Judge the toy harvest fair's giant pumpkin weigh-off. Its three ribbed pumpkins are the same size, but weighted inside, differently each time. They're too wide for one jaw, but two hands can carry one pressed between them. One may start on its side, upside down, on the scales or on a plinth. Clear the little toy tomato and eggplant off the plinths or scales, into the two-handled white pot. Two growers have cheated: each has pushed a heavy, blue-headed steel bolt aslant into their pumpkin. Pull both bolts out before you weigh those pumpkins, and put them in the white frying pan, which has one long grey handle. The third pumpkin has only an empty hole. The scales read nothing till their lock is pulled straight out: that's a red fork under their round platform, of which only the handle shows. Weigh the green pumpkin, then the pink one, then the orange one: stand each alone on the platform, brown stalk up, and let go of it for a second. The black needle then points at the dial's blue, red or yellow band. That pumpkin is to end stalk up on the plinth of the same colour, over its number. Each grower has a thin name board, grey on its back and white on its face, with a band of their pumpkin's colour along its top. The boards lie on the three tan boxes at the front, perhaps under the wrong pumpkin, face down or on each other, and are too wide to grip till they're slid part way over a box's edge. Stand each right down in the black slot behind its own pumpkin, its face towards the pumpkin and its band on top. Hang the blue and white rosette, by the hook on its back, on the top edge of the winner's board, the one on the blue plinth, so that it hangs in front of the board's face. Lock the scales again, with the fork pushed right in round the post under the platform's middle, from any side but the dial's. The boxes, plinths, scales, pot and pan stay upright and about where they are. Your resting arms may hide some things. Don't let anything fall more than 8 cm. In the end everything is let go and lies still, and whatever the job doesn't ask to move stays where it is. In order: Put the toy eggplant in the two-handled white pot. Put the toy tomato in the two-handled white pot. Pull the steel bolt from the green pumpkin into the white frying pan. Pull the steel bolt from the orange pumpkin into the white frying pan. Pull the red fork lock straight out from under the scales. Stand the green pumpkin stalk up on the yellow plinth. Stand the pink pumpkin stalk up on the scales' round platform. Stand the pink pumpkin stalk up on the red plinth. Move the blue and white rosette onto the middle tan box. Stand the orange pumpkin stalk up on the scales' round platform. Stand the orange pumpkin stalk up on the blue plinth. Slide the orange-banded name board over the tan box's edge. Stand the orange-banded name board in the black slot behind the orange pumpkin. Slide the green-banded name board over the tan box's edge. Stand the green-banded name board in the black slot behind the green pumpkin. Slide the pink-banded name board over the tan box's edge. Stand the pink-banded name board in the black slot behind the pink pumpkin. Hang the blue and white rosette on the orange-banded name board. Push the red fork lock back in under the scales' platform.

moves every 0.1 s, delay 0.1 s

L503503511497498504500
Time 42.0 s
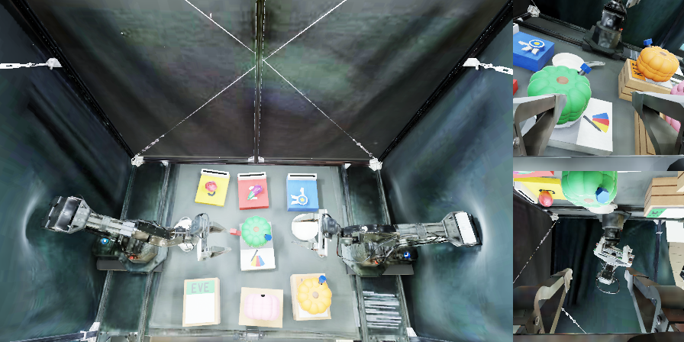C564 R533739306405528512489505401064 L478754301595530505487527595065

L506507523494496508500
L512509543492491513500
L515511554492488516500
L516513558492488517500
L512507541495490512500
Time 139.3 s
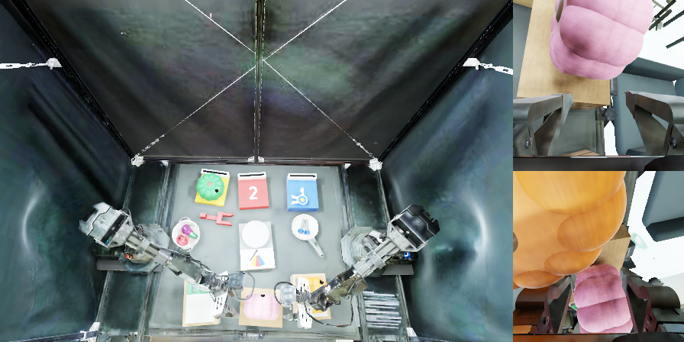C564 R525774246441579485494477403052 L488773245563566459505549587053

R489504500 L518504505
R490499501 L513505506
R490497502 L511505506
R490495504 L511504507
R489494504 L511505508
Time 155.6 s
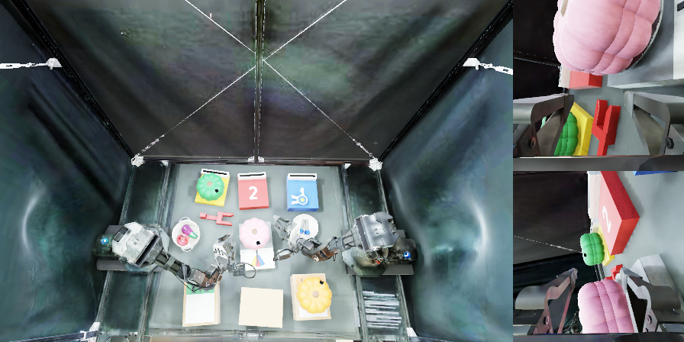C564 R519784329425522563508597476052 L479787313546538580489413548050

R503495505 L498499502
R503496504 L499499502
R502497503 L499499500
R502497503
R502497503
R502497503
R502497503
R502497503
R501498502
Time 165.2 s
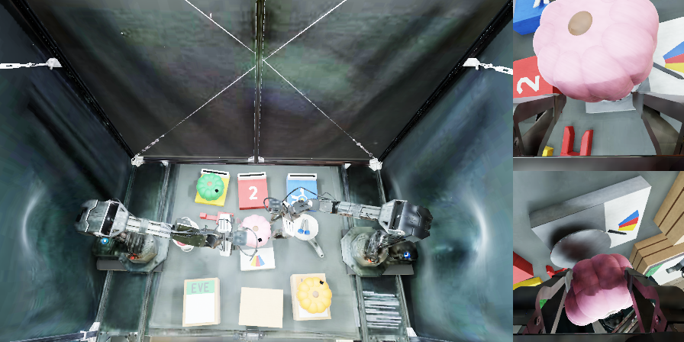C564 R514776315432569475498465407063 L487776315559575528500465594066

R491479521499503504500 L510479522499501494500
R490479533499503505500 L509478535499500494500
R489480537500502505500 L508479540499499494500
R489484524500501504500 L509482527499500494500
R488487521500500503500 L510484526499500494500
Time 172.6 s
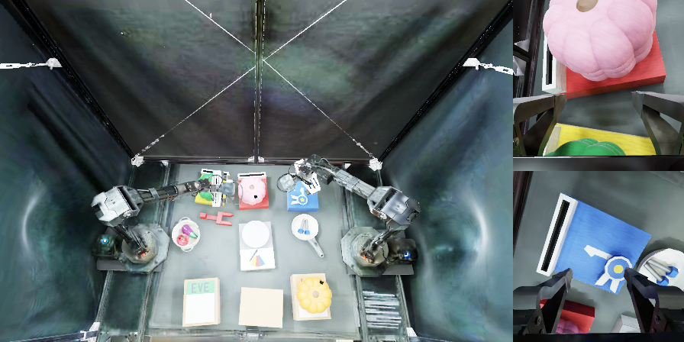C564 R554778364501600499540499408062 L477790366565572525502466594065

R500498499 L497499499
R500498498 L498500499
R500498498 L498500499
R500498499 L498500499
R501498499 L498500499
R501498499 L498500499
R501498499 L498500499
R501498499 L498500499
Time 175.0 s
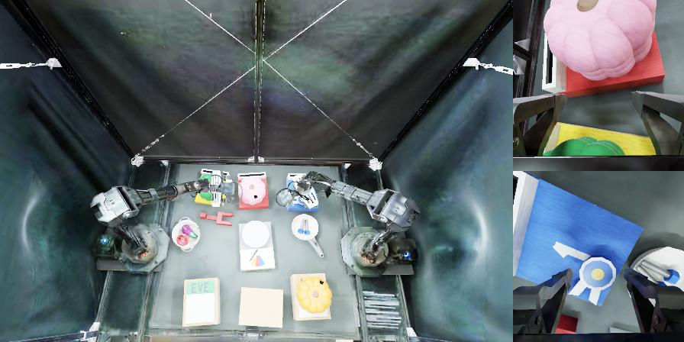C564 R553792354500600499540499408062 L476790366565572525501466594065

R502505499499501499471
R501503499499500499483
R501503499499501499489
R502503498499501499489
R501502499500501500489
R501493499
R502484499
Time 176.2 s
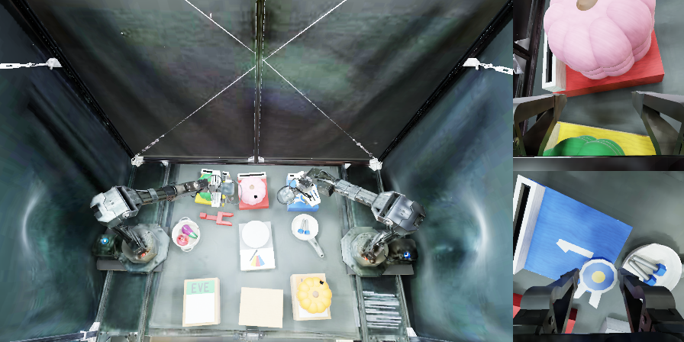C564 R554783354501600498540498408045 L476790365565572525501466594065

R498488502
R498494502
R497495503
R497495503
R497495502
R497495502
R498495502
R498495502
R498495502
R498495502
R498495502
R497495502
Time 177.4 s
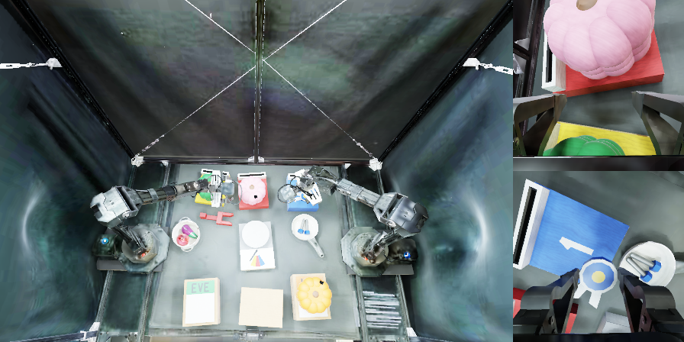C564 R554779354501600498540498408045 L476790365565572525501466594065

R498497502
R499498501
R499498501
R499499501
R499499501
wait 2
R492499484500497500490
R484498467500494500490
R475499446499490499490
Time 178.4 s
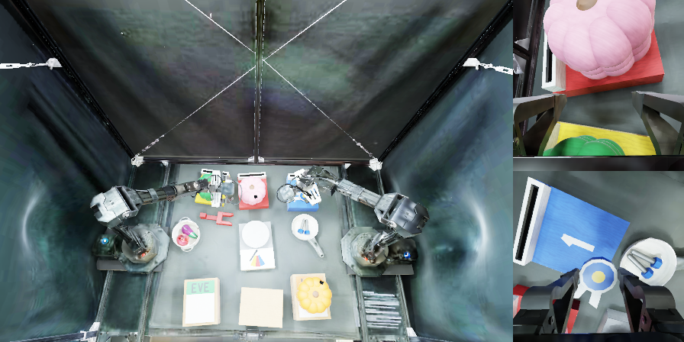C564 R552778352500600500540500408045 L476790365565572525501466594065

R473500435499488499490
R473501429499487498490
R473502428499487498490
R473502428500487498490
R471501429500487499490
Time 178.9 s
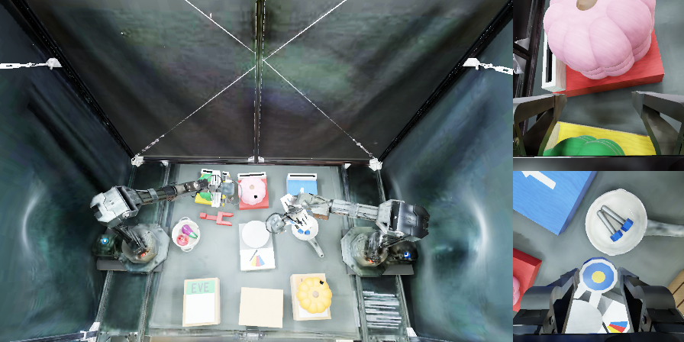C564 R539776324500600499554499416045 L476790365565572525501466594065

R470500430500487499490
R469500431500487499490
R468501431500487499490
R468501430500488499490
R469500431500488499490
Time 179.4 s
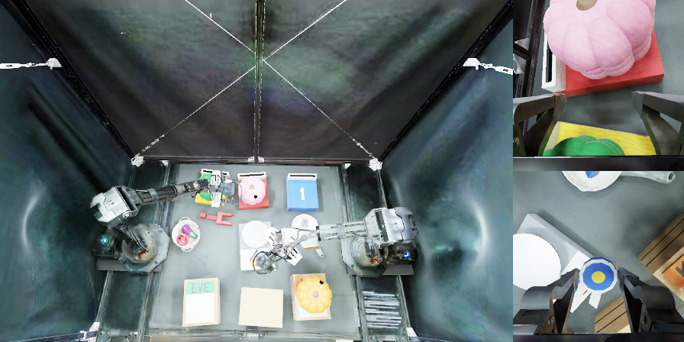C564 R524776293500600499569499428045 L476790365565572525501466594065

R470500431501488499490
R471500434501488500490
R472499438500489500490
R476500446500490500490
R479500453500492500490
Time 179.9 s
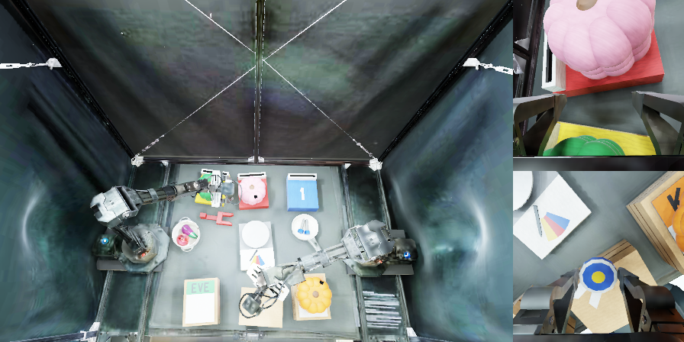C564 R511775265501600499581499441045 L476790365565572525501466594065

R484505465500494500490
R489508474500495500490
R494514486
R497517492
R498517496
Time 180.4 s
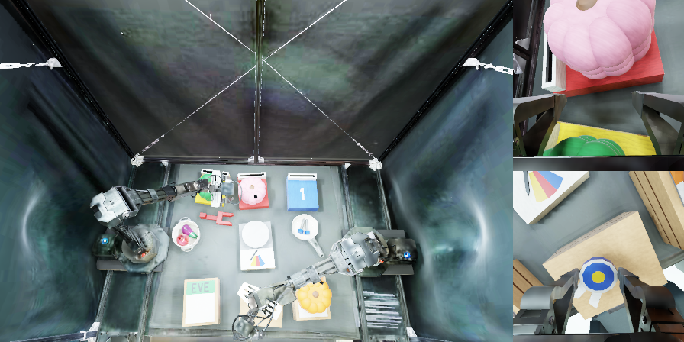C564 R505778252501600499585499447045 L476790365565572525501466594065

R501517499
R503513499
R504508499
R504505500
R504504500
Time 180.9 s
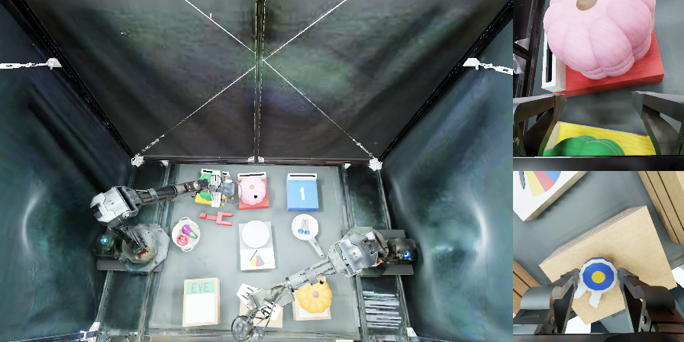C564 R504782252500600499585499447045 L476790365565572525501466594065

R504503499
R504503499
R503503500
R504503499
R504503499
R504503499
R504503499
R504503499
R502502500
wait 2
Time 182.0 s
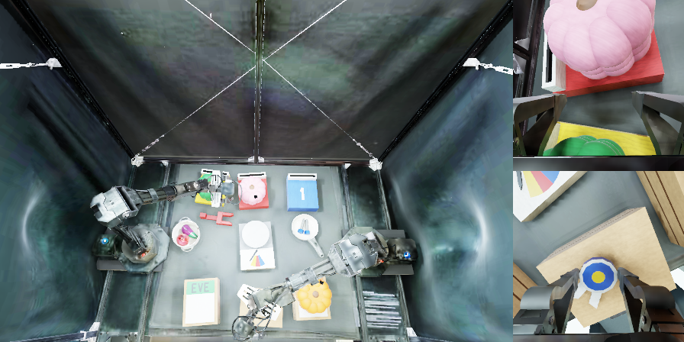C564 R505783252501600499585499447045 L476790365565572525501466594065

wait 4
R501501500501500500517 L499492497499500501500
R501500500501500500517 L497485494498500501500
R500499500500500500512 L502475483497502500500
L508470475495502500500
R499485500 L518471458493503500500
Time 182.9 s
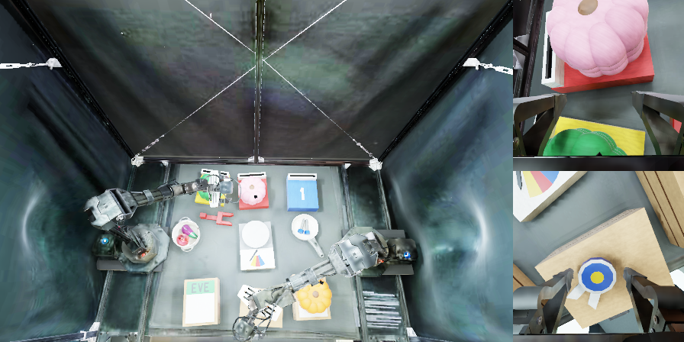C564 R505783252501600500585499447061 L474786362564574522498472596065

R499472500 L524473448493504500500
R500451499499504505500 L531478438493504500500
R501437498498506508500 L534482435493503500500
R511428498499513514500 L537485433493504499500
R521427498500519517500 L538486434493503499500
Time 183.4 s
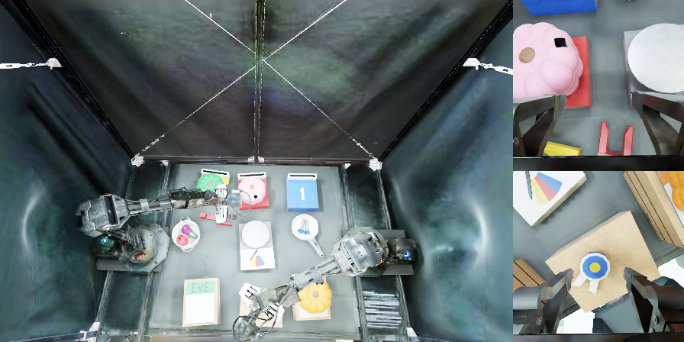C564 R507770252499600501582502442061 L485777338563577510499488599065

R540439497501524517500 L538490434492503499500
R554453498502527516500 L538493433492503500500
R564470499502527516500 L539492433492502499500
R569482501502525516500 L540491432492502498500
R570493502500522517500 L541490432491502498500
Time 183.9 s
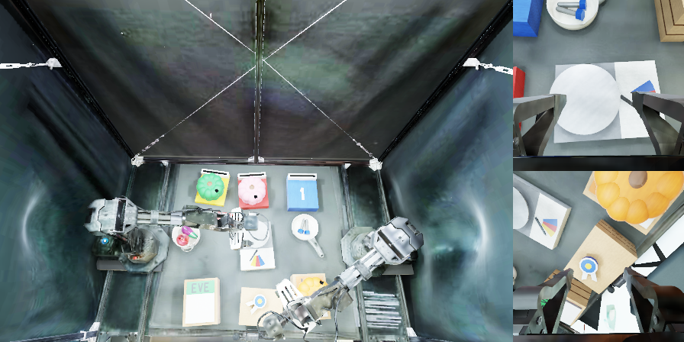C564 R529750251477597510549520415061 L500774309563577498499503600065

R571501503499519517500 L540490432491502498500
R567507504496514518500 L540491432491502498500
R564512504494510518500 L540491432491502497500
R558519504493506518500 L539491435490502497500
R553524504493503517500 L538492437490502497500
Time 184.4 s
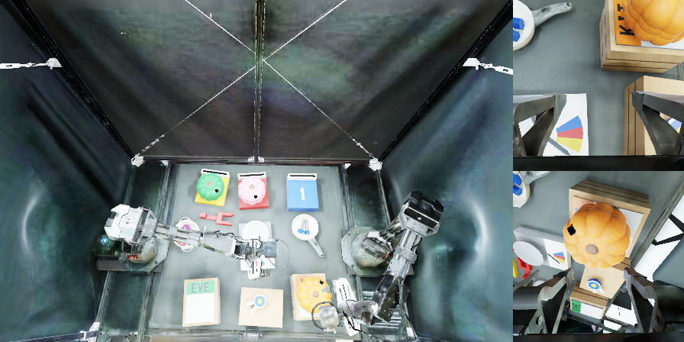C564 R560752251456589513518522404061 L516771280564575486499518598065

R542533505496501516500 L536495445490502497500
R532540507499501515500 L533498450490501497500
R515545509506504512500 L528499462491501497500
R503547510511506510500 L523500470493501497500
R492541510514508507500 L516501482496501497500
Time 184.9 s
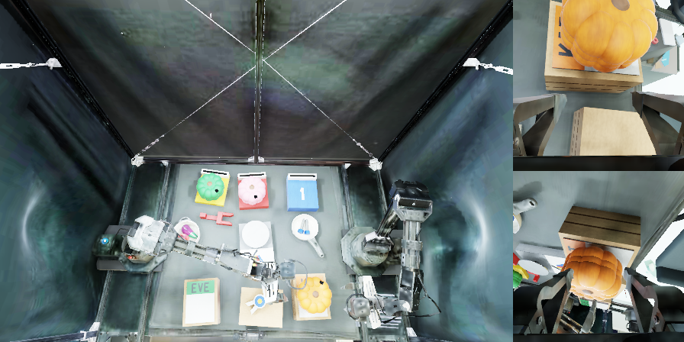C564 R577767254439579512507520402061 L529773260565572475500532595065

R488534509515508505500 L509504491499501499500
R490520505510505503500 L505504495
R492509504506503502500 L503505496500501500500
R495503503503502501500 L502505495
R496502502 L502506496501502500500
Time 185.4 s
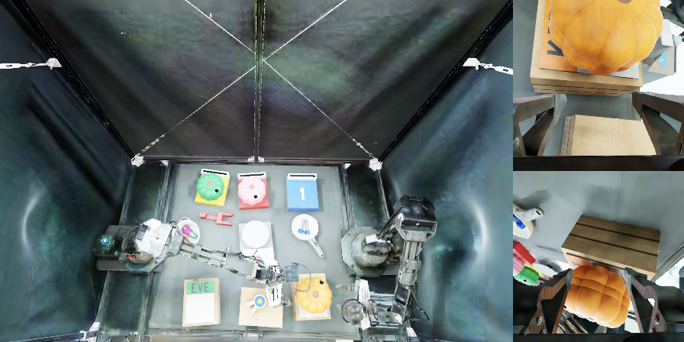C564 R575777256437573526499533406061 L532778257563573474499535594065

R496502502 L503501496
R496502502 L503498496
R496501502 L503493496
R495501502 L503492497500501497500
R496500501 L503492496500501497500
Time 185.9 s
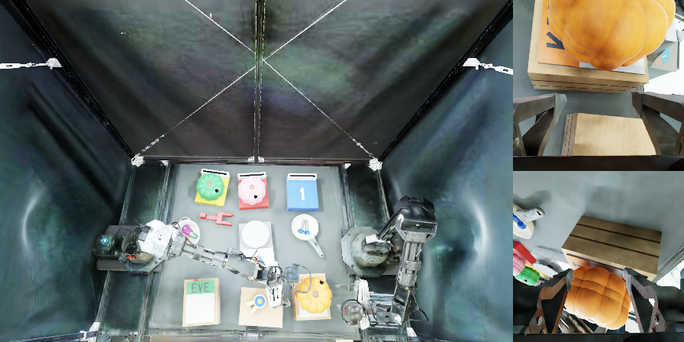C564 R575777256438573527499534406061 L532781257562574474499534594065

R497500501 L503492496
R497500500 L502493496
R497500500 L502493497
R497500500 L502493496
R497500500 L502492497
R497500500 L502493496
R497500500 L502492497
R497500500 L502493497
R497500500 L502493496
R497500501 L502493496
R497500500 L502493496
R497500500 L502493496
R497500500 L502493498
R497500500 L502493498
R497500500 L501495497
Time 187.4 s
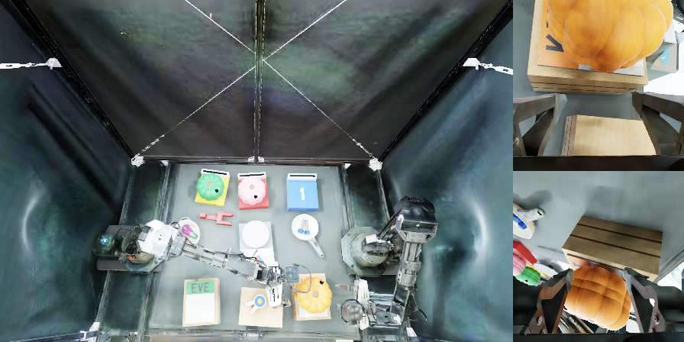C564 R574778257438573528499534406061 L532780257563573474499534594065

R498499500 L501495498
L501495498
L501495498
L501495498
L501495498
R495500500 L507495498
R489500500 L515495499
R485500501 L519499500
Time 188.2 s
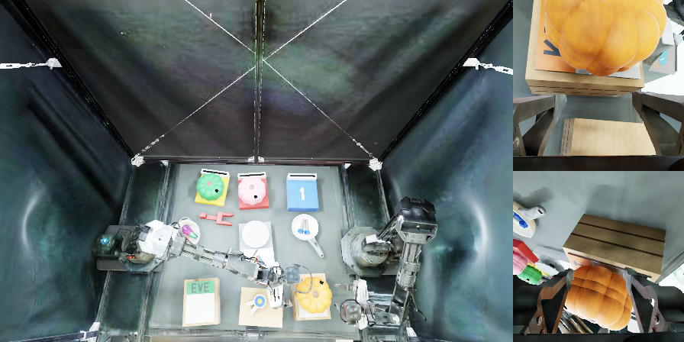C564 R573778257437572529497535406061 L534779256564572473500535594065

R484500500 L521502502
R488500499 L519501506
R491500499 L515502509
R493500499 L513500510
R493500500 L511501510
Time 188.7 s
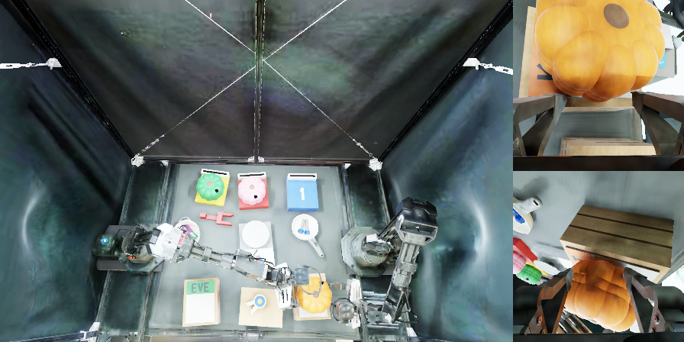C564 R568778258437572529497535406061 L540779256563573473501534594065

R492499501 L511500511
R490499502 L511499512
R489499503 L511499514
R488498503 L510500516
R488496504 L509497517500498498500
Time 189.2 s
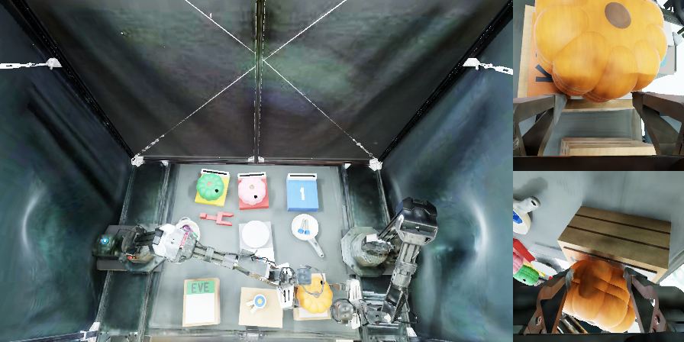C564 R568778257438573528498534406062 L541779256561574472501535594066

R489494504 L509495520501498498500
R489488503 L508487520501498497500
R489483504 L509479521501497497500
R489475503 L510467519500497497500
R489469503499501503500 L512456519499497496500
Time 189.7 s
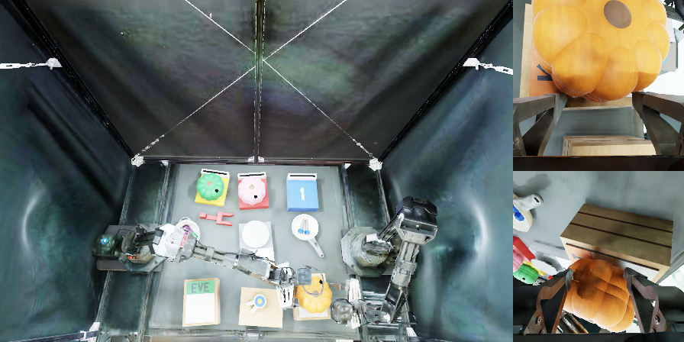C564 R567776258439574528500536407062 L540779256560575472503533594065

R489469502499501503500 L512453518499496496500
R488470502499501504500 L512451518499496495500
R487478503499502504500 L512459518499496494500
R487485502499501504500 L512467518499496493500
R487489503499502504500 L512471518499496493500
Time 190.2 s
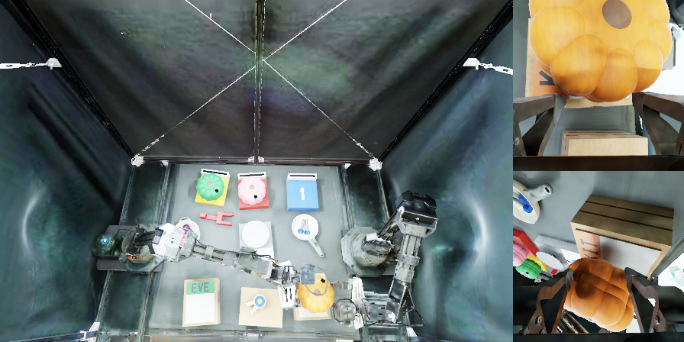C564 R567768258439574528500535407062 L540771256557577472502533594065

R487490502499501503500 L512472518499496493500
R487490503499501503500 L512472518499496493500
R487491503499501504500 L513472518499496493500
R487491502499502504500 L513472518499496493500
R487491502499502504500 L512473518499496493500
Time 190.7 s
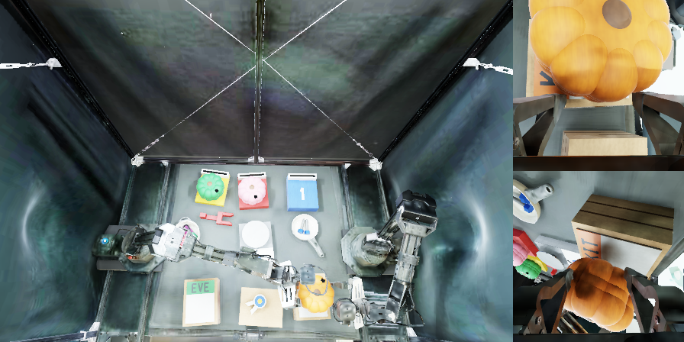C564 R567768258439574528501535407062 L540771256557577472502533594065

R487491502499501504500 L513473518499496493500
R487491502499501504500 L512474518499496493500
R487492502499501504500 L512474518499496493500
R487492502499501504500 L513473518499496493500
R487491502499502504500 L513473518499496493500
R487492502499502504500 L512474517498496493500
R488492502499501504500 L513474517499496493500
R487491502499501504500 L513474518499496493500
R482490505499502504500 L510472521499496493500
R477489509499502504500 L508470526499496492500
R472487515499503504500 L502469530499496492500
R470487518499503504500 L499469535499496492500
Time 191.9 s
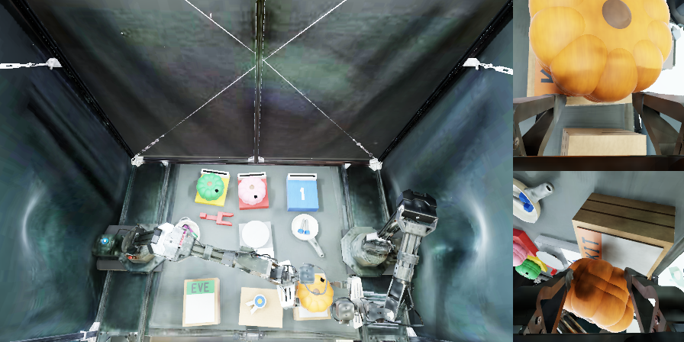C564 R566767258440575528501535406062 L539770257557577472501533594066

R470488520500502505500 L498469537499496491500
R471489521500502505500 L498472539499495492500
R472491522501501505500 L499473539499495492500
R472492523501501505500 L499475540499495492500
R473493523501501505500 L498475540499495492500
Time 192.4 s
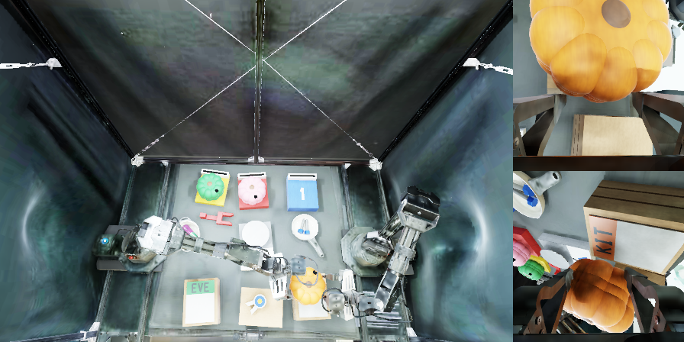C564 R559766264441576528498533406062 L532768263557577471502534594066

R473493522501500505500 L497476540500495492500
R473492522501500505500 L497478539500495493500
R474493521501500505500 L497479539500496493500
R474493521501499505500 L497479538500496492500
R474494520501499504500 L496481538500495492500
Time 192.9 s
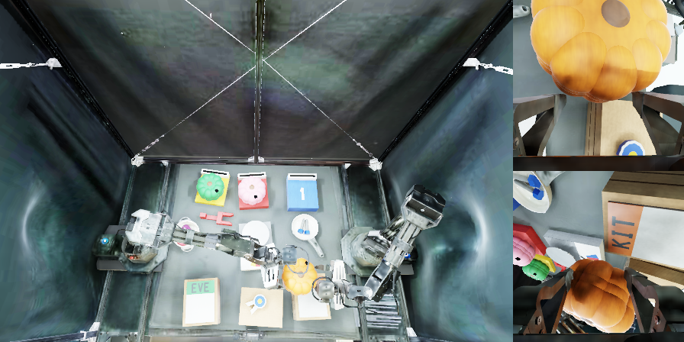C564 R553766272441575528496533406062 L525767271557577471502534594066

R474494520501499504500 L496481538500495493500
R475494519501498504500 L496482538500495493500
R475494520501498504500 L496482538499495493500
R475494519501498504500 L495484538500495493500
R474494519501498504500 L494485538500495493500
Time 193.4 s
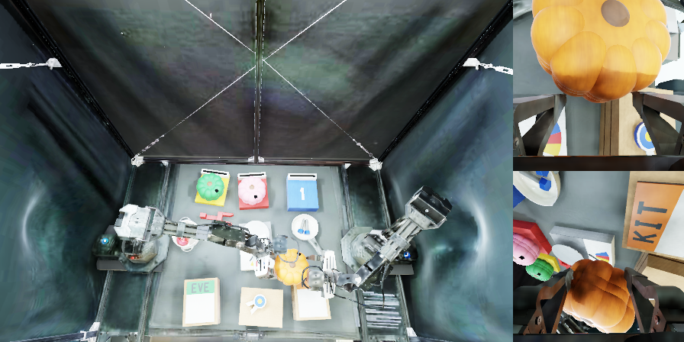C564 R546766280441575529495533406062 L519767279558576471502534594066

R474494519501498504500 L494485537500495493500
R474495520501498504500 L493487539499495494500
R473495521500498504500 L492489540499495494500
R471495523500497505500 L489491542499494494500
R469495524500497505500 L486492543499493495500
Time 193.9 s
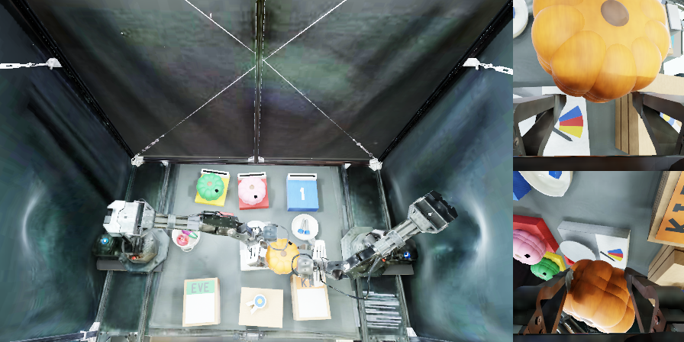C564 R538766290441575530494533406062 L511767289558576471503534594066

R467496526500497504500 L484493544499493495500
R466496526500497504500 L483495545499494495500
R470493517499497505500 L488495535499495496500
R469492514499496505500 L487496532499495496500
R464492514499495505500 L483499532499496497500
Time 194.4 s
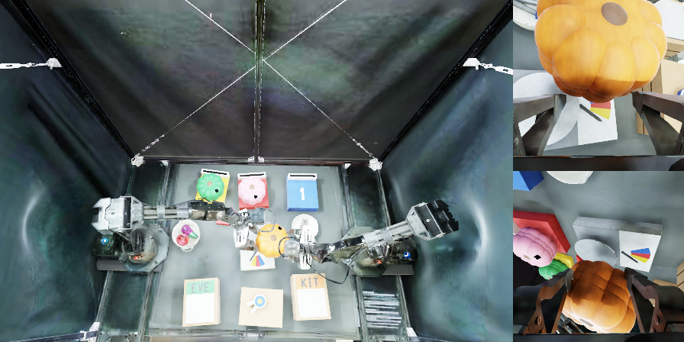C564 R529769304441575532492534406062 L502768303561574473501533594066

R463492515499495505500 L482501533499496497500
R461495515499495506500 L481504533499496497500
R459497513499494506500 L480507531499497497500
R462494507499494506500 L485506526499497497500
R465499501499493506500 L489510519499497497500
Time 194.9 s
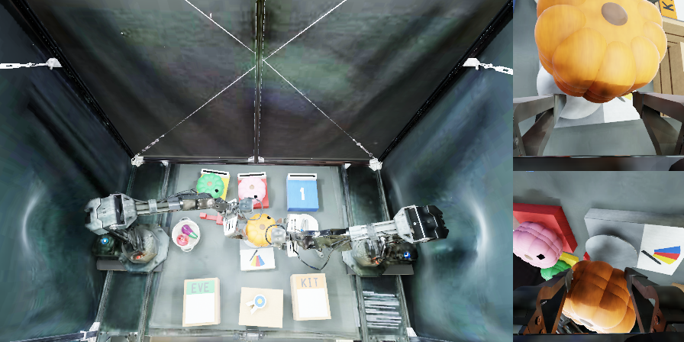C564 R519773316442575532492534406062 L492772315562574473501533594066

R466504495499493506500 L492515513498498497500
R470500492499493506500 L497510509499498497500
R475501489500493506500 L503510504499498497500
R478501485500492506500 L506512500498498497500
R481499484500491506500 L507510499498498497500
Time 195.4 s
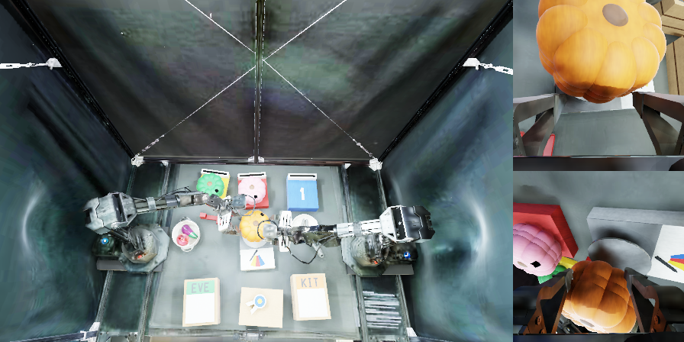C564 R513780320443576532492534406062 L486779320562574474502532595066

R484497482500491506500 L508507498498498497500
R486497483500492506500 L507506498498498497500
R488497483500492506500 L507506498498498498500
R489495483500492505500 L506504497497498498500
R489495483499492505500 L506504497497498498500
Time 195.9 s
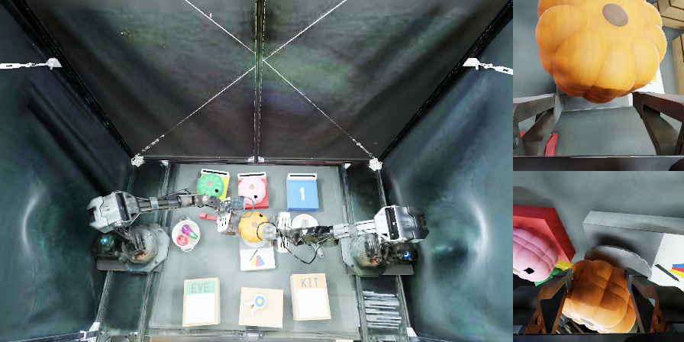C564 R513784320442575532492534406062 L486784320562574473503532595066

R490497483500493504500 L505506497497498499500
R490498485500493503500 L505506498497498499500
R490496485500493503500 L504505498497498499500
R491494484500493503500 L505502497497497499500
R490492485499494503500 L505501498498498499500
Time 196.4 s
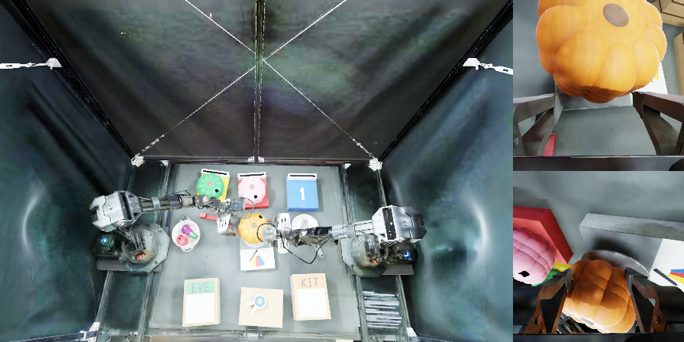C564 R512786320441574532493535406062 L485786320562573473503533594066

R490492485499494503500 L505499498498498499500
R490492485499494503500 L505499498498498499500
R490492485499494504500 L505500498
R490492485499494504500 L505500499
R489491485500494504500 L505500499498498499500
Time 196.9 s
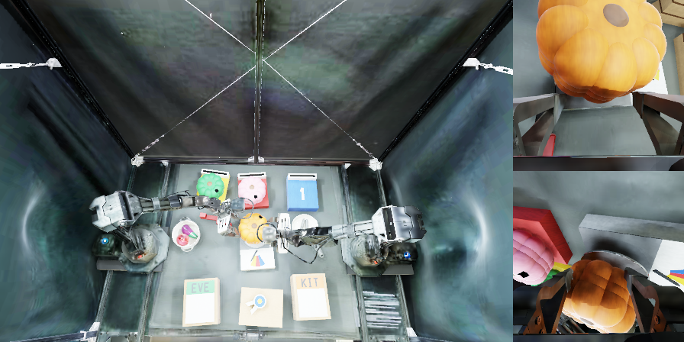C564 R512787320441574532493535406062 L485787320562573473502533594066

R489491485499494503500 L505499499498498499500
R490491485499494503500 L505499498498498499500
R490491485499494503500 L505499499498498499500
R489490485499494504500 L505499498
R489490486499494504500 L505499498
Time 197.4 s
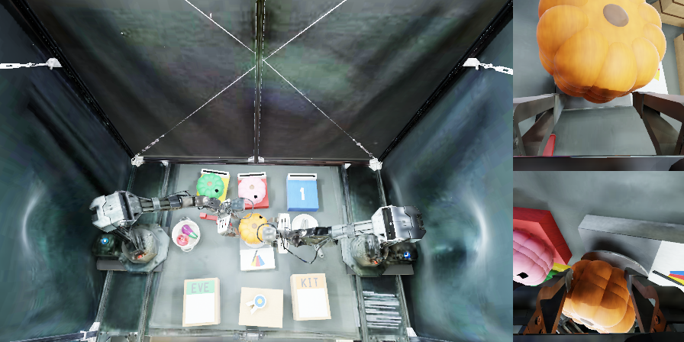C564 R512787320441575531493534406062 L486787320563573473502533594066

R489489486499494504500 L505499498
R489490486499494504500 L505499498
R491490488500495504500 L503498499
R493491488500494504500 L500498501
R497492491500494503500 L497496502
R500493492499495503500 L495494503
R503495495499496503500 L493494504
R506496498499497502500 L490496507
